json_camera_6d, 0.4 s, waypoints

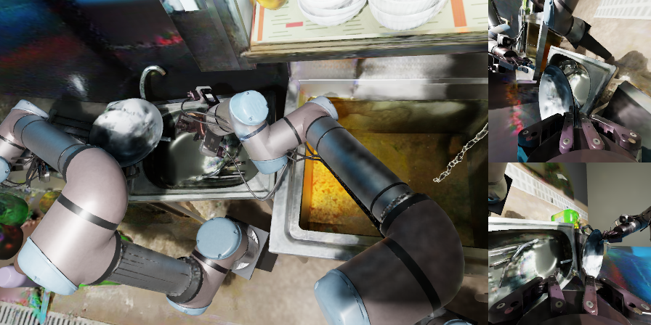R -162 -84 976, -58 11 81, -78 -34 -52, 50. L -463 -40 1057, 80 -12 59, -43 57 70, 6. Camera 1023, -22 -34 -91
{"right": {"position": [-0.162, -0.084, 0.976], "rotation": [-0.219, 0.933, -0.285, -0.783, -0.342, -0.520], "gripper": 0.050}, "left": {"position": [-0.463, -0.040, 1.057], "rotation": [0.425, 0.811, -0.403, -0.429, 0.572, 0.699], "gripper": 0.006}}

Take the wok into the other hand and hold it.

{"right": {"position": [-0.170, -0.085, 0.979], "rotation": [-0.218, 0.933, -0.288, -0.783, -0.343, -0.519], "gripper": 0.050}, "left": {"position": [-0.444, -0.047, 1.062], "rotation": [0.375, 0.834, -0.406, -0.421, 0.543, 0.726], "gripper": 0.000}}
